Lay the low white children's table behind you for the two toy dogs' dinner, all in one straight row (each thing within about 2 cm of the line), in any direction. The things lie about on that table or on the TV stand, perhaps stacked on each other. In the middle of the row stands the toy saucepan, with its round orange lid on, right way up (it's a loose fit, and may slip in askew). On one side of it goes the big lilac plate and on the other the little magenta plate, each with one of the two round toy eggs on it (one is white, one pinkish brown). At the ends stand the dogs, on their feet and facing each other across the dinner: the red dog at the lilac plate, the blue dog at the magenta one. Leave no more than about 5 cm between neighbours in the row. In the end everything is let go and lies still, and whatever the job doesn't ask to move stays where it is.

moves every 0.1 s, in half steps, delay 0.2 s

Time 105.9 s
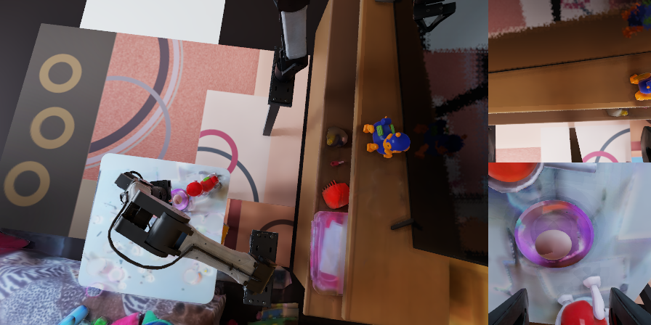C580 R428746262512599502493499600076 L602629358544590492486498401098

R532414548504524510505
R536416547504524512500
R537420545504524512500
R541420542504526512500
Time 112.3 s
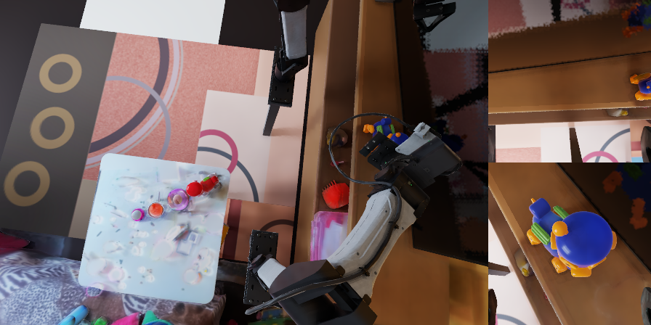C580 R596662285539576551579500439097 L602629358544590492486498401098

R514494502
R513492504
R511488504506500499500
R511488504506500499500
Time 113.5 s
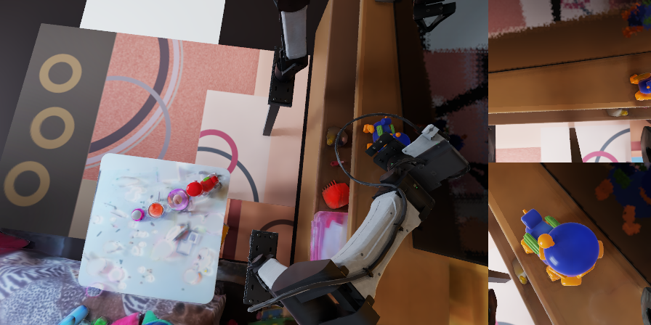C580 R598661285540575553578502438097 L602629358544590492486498401098

R519556517495500505491
R514556514493500505495
R512546512495500505500
R515522516500500498500
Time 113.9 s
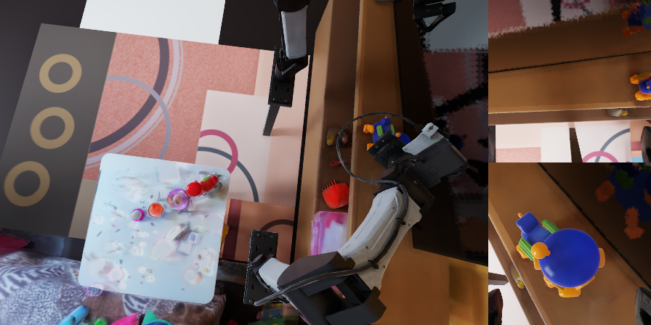C580 R601668287538577551578503438089 L602629358544590492486498401098

R517518520
R513526518
R511528519
R511528519
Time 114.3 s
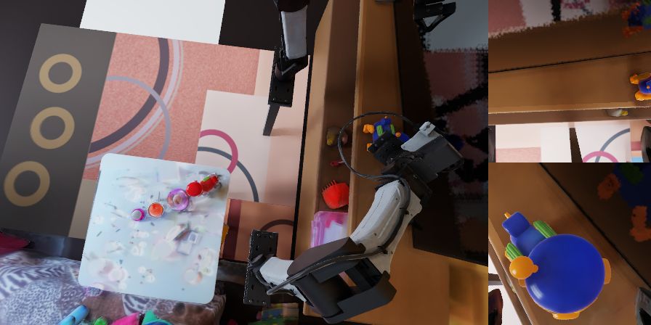C580 R604672289539576552578502438089 L602629358544590492486498401098

R511520519500502498500
R511516517
R506508515500500498500
R506502515501500496500
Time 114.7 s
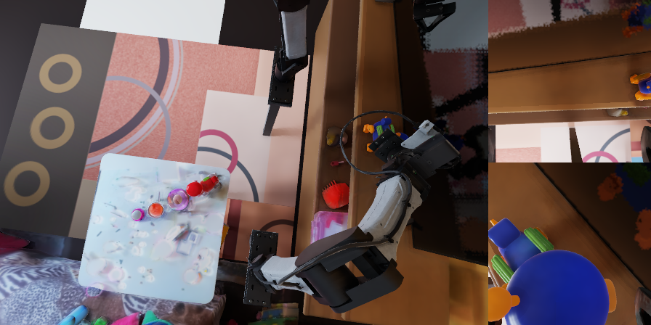C580 R607676292539576552578503437089 L602629358544590492486498401098

R502500512
R497500509
R495504507
R495504507
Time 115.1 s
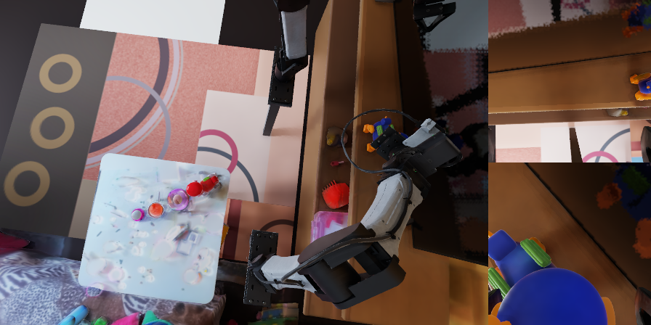C580 R608675293540574553578503437089 L602629358544590492486498401098

R495504505
R495504505
R495502505498500498460
R495502505498500498460
R498502500498500500460
R500502498498502500460
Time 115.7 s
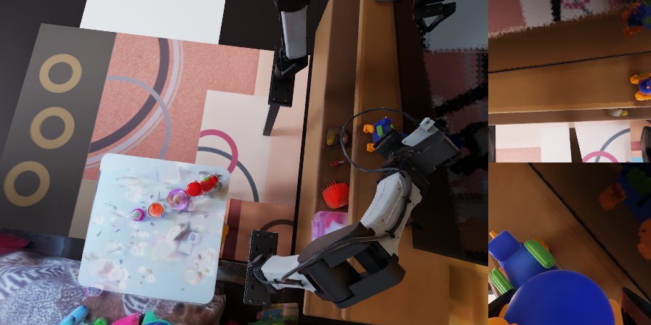C580 R608676294540574553578502438060 L602629358544590492486498401098

R500502498498500500460
R500502498498500500460
hold
R500500498
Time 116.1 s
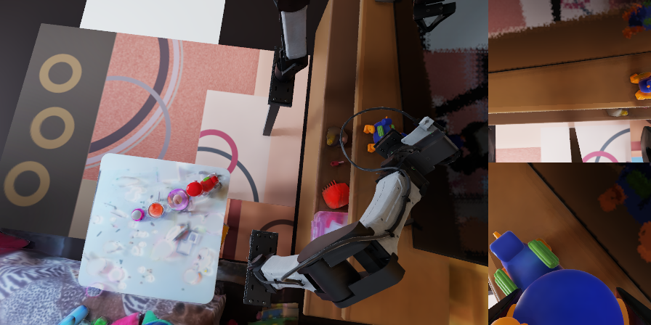C580 R608676294541574553578502438061 L602629358544590492486498401098

R498490498
R500482498
R500466500
R500452502
R503454506
R505458507507498495490
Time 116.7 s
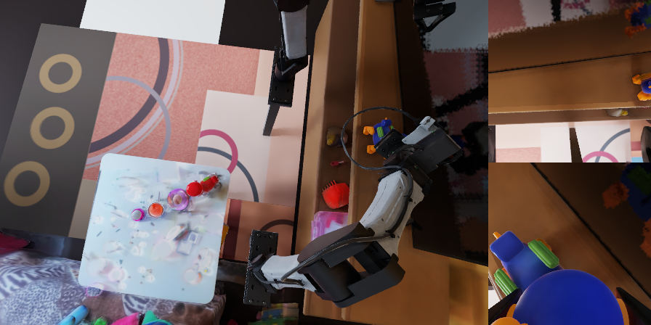C580 R607675293539577550578502437061 L602629358544590492486498401098

R501466506507498495490
R501470504505498495490
R499472504505498495490
R501470504505498495490
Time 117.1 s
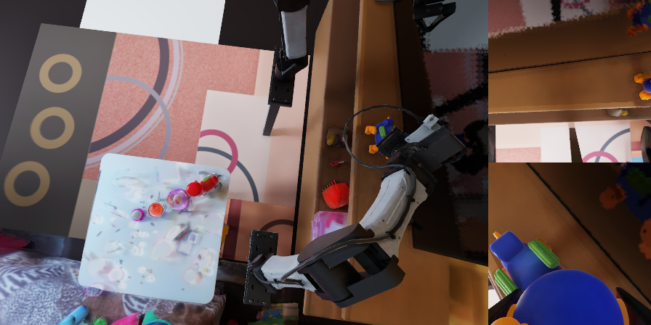C580 R608673293540577550577501437061 L602629358544590492486498401098

R501472504506498497490
R501472504506498497490
R499474504506498497490
R498478502506498497490
R498482502
R498488502
hold
